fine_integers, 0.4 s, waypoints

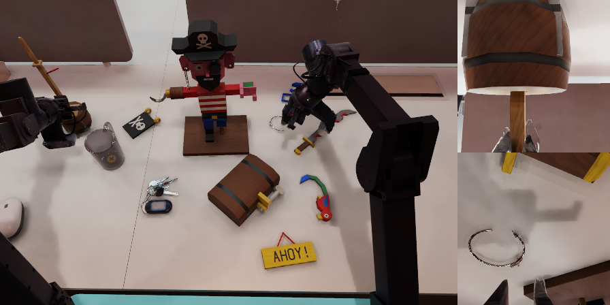R 497 -154 60, 10 35 -93, -90 42 6, 17. L 511 439 102, 81 10 -57, -13 99 0, 10. Camera -21 -14 690, 54 2 -84, 2 -100 -1
49710,-15413,5972,-15169,24091,3535,1728,51139,43871,10215,-1384,21753,689,982

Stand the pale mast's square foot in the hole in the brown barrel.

49715,-15418,5963,-15180,24069,3543,1684,51156,43878,9239,-1376,21700,676,0
